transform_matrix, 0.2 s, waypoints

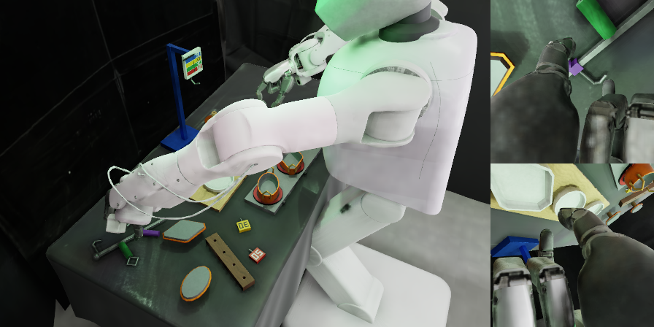R 391 -141 130, 1 49 -87, -100 -4 -3, 19, tips -42 -82 196, -40 -107 195, -24 -79 95, -4 -81 90, 15 -87 80. L 547 453 52, 13 30 -95, 89 -45 -1, 57, tips -51 65 198, -51 135 199, -25 78 98, -4 80 93, 15 85 83. Camera -16 879 870, 32 -66 -68, -90 -43 -2
right matrix: 0.054 -0.999 0.009 0.391 -0.873 -0.042 0.485 -0.141 -0.484 -0.034 -0.874 0.130; gripper: 0.019; thumb: -0.042 -0.082 0.196; index: -0.040 -0.107 0.195; middle: -0.024 -0.079 0.095; ring: -0.004 -0.081 0.090; little: 0.015 -0.087 0.080
left matrix: 0.426 0.895 0.134 0.547 0.844 -0.446 0.297 0.453 0.326 -0.013 -0.945 0.052; gripper: 0.057; thumb: -0.051 0.065 0.198; index: -0.051 0.135 0.199; middle: -0.025 0.078 0.098; ring: -0.004 0.080 0.093; little: 0.015 0.085 0.083

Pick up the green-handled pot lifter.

right matrix: 0.053 -0.999 0.009 0.391 -0.873 -0.042 0.485 -0.141 -0.484 -0.034 -0.874 0.130; gripper: 0.022; thumb: -0.041 -0.083 0.196
left matrix: 0.426 0.895 0.132 0.548 0.845 -0.446 0.295 0.451 0.323 -0.014 -0.946 0.049
